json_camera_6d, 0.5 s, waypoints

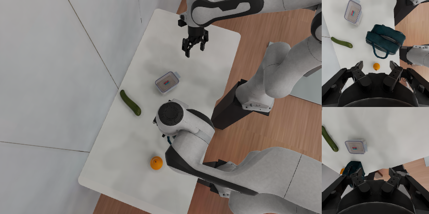R 173 -276 1057, 9 67 73, 83 -45 32, 85. L 38 98 888, 3 25 97, 88 45 -15, 85. Camera 1171, 0 -28 -96
{"right": {"position": [0.173, -0.276, 1.057], "rotation": [-0.548, -0.584, 0.599, 0.832, -0.454, 0.319], "gripper": 0.085}, "left": {"position": [0.038, 0.098, 0.888], "rotation": [0.476, -0.856, 0.200, 0.879, 0.454, -0.146], "gripper": 0.085}}

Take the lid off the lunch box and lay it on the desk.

{"right": {"position": [0.152, -0.282, 1.098], "rotation": [-0.887, -0.274, 0.371, 0.462, -0.523, 0.716], "gripper": 0.085}, "left": {"position": [0.040, 0.043, 0.918], "rotation": [0.527, -0.836, 0.152, 0.846, 0.500, -0.188], "gripper": 0.085}}
